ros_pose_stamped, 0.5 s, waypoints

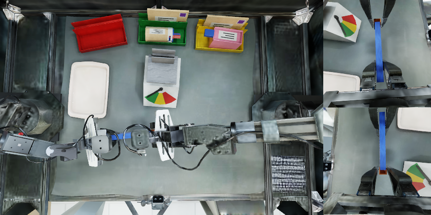R -57 23 81, -6 49 -87, 99 11 0, 23. L -71 149 60, 7 -64 -77, -99 -11 0, 17. Camera -10 -1 705, 7 -2 -100, 0 -100 2
right_pose: {position: {x: -0.0567, y: 0.0229, z: 0.0815}, orientation: {x: -0.645, y: -0.720, z: -0.169, w: 0.191}}
right_gripper: {position: 0.0226}
left_pose: {position: {x: -0.0710, y: 0.1490, z: 0.0598}, orientation: {x: 0.701, y: -0.625, z: 0.254, w: 0.230}}
left_gripper: {position: 0.0170}

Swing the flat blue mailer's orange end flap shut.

right_pose: {position: {x: -0.0583, y: 0.0318, z: 0.0820}, orientation: {x: -0.644, y: -0.719, z: -0.173, w: 0.197}}
right_gripper: {position: 0.0119}
left_gripper: {position: 0.0000}
